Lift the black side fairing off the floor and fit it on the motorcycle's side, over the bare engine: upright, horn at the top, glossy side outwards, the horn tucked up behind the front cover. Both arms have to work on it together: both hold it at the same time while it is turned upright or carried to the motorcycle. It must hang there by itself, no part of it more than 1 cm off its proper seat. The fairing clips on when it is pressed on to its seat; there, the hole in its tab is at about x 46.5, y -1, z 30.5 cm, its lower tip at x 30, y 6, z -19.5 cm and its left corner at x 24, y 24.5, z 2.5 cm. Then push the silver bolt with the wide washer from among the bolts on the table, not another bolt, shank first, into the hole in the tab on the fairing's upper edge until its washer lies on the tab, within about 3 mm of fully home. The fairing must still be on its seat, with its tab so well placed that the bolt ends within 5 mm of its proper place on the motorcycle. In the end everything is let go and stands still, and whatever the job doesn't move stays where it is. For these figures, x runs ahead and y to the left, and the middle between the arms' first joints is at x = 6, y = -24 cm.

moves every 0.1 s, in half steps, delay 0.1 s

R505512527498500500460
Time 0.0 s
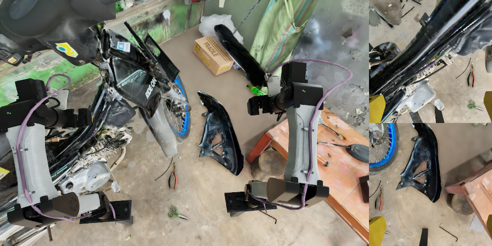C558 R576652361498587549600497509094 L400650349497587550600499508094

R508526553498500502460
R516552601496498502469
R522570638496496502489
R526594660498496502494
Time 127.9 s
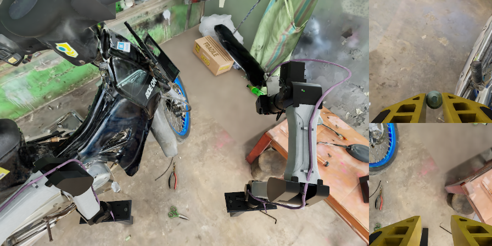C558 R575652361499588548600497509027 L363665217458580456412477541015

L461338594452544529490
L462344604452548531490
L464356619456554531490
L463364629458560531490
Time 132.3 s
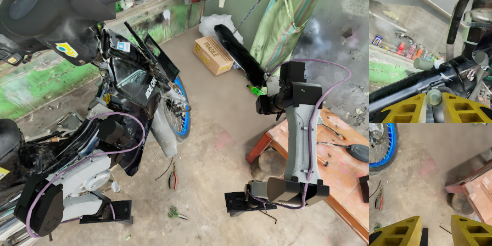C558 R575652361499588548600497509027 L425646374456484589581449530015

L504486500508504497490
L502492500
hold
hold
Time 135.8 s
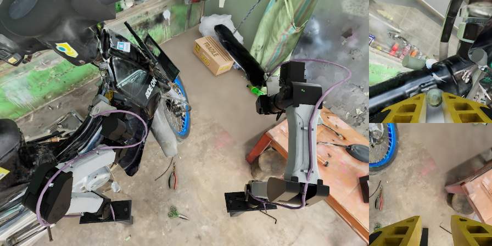C558 R575652361499588548600497509027 L426647379458480589580446526015

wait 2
L500504502
L502504502
L502506504
L502504504
L500504504
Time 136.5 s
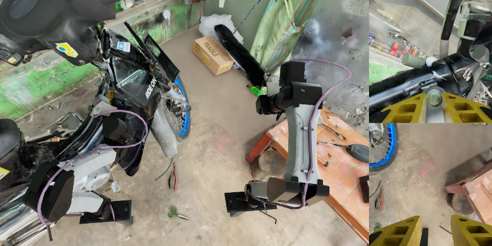C558 R575652361499588548600497509027 L426648379458480589580446526015

L500504504
L499506506
L499506506
L499506506
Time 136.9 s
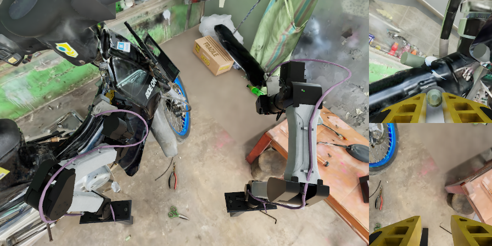C558 R575652361499588548600497509027 L427648380458480589580446526015

L499508506
L502508504
L502508504
L502508504
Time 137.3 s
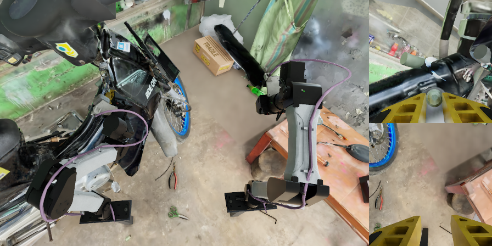C558 R575652361499588548600497509027 L426648380458480588580445525015

L502508504
L502508504
L502508504
L502508504
L502508504
L502508504
L502510502
L504510502
L504512502
L504512502
L504514502
L506516503
L506516503
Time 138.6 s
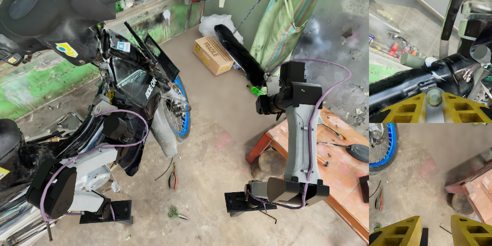C558 R575652361499588548600497509027 L426648380458479588580445525015

L505518505
L505518505
L505518505494500501490
L505518505494500501490
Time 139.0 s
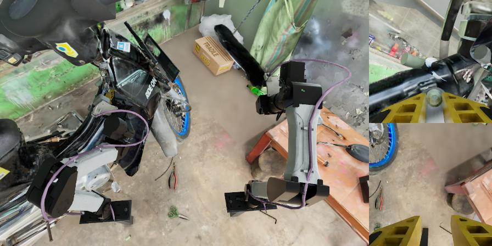C558 R575652361499588548600497509027 L426648380457479588579445525015

L505518505494500501490
L505518505494502501490
L505518505494500501490
L505518505494502503490
L505518505494502501490
L505518505494502501490
L505516505494502503490
L506514503494502503490
L504514502492502501490
L504512502490504501490
L502510502488506501490
L502508502486506500490
L502508500486506502490
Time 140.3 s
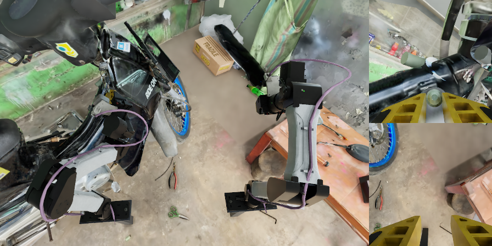C558 R575652361499588548600497509027 L426648380458480588579444525015

L502506500486506502490
L502508500488506503490
L502508502488506501490
L502510504490506501490
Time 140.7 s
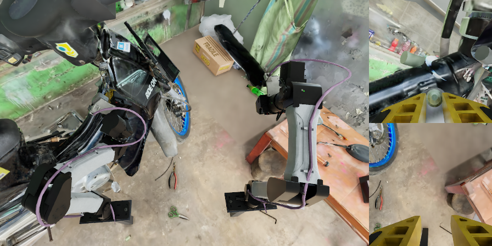C558 R575652361499588548600497509027 L426648380459484590579444526015

L502510504492504503490
L502510504492504503490
L502510504494502503490
L502510504494502503490
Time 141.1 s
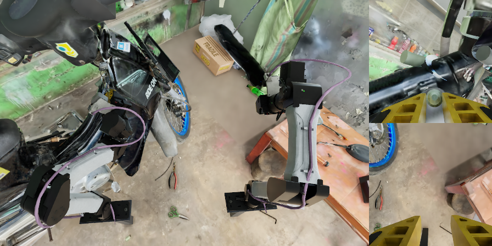C558 R575652361499588548600497509027 L426648381460485590579444526014

L502510504493502505490
L502510504493502505490
L502510504494502503490
L502510504494502503490
L502510504494502503490
L502510502493502505490
L502508500493502505490
L502508498494502503490
L502508496494502503490
L504510496494502503490
L504510496494502503490
L504512496494502503490
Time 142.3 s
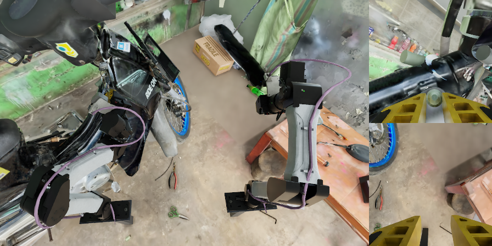C558 R575652361499588548600497509027 L426648380460486591579444526014

L504512498494502503490
L506514499494502503490
L506516499494502503490
L506516501494502503490
L506516501494502503490
L506516503494502503490
L504516504494502503490
L504516504494502503490
L505516505494502503490
L505516505494502503490
L505516505494502503490
L504516504494502503490
L504516504494502503490
L504514504494502503490
L504514504494502503490
L504512502494502503490
L502508500494502503490
L502506500494502503490
L500504498496502504490
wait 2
L500504498496502504514
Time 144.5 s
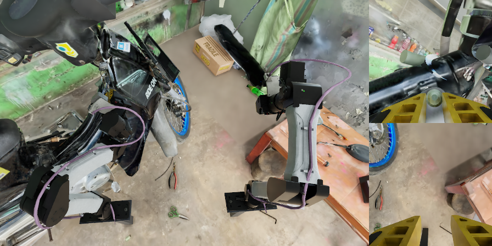C558 R575652361499588548600497509027 L426648381460486591579445526014

hold
L500504498
L496508498496498502490
L496508498496498502489
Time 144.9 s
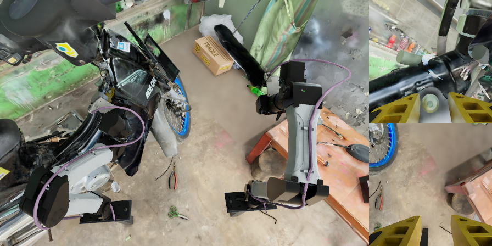C558 R575652361499588548600497509027 L427647381462486591580445525025

L498506498498498502493
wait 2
L502502498
L502502498500500500506
L502502498500500500506
